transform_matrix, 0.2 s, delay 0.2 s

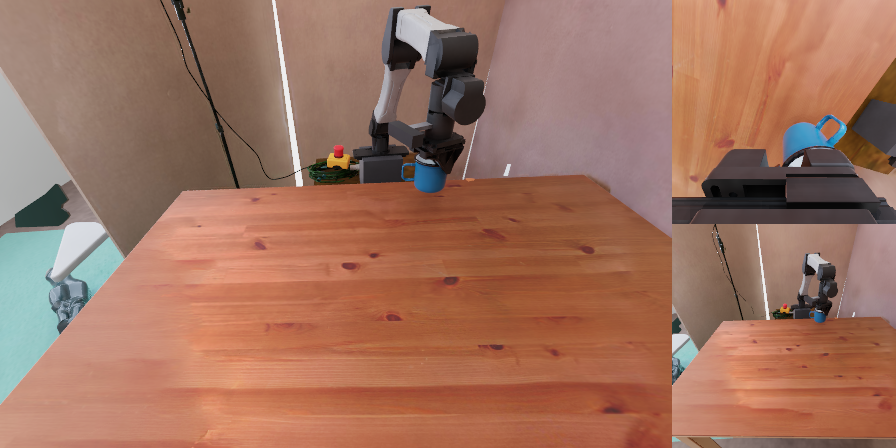R 380 95 107, -3 0 -100, -94 -33 3, 11. Camera 994 -177 419, -80 0 -59, 4 100 -6
matrix: 0.333 -0.942 -0.028 0.380 -0.943 -0.333 -0.002 0.095 -0.008 0.027 -1.000 0.107; gripper: 0.011

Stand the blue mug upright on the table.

matrix: 0.333 -0.943 -0.021 0.380 -0.943 -0.333 0.004 0.095 -0.010 0.018 -1.000 0.079; gripper: 0.000
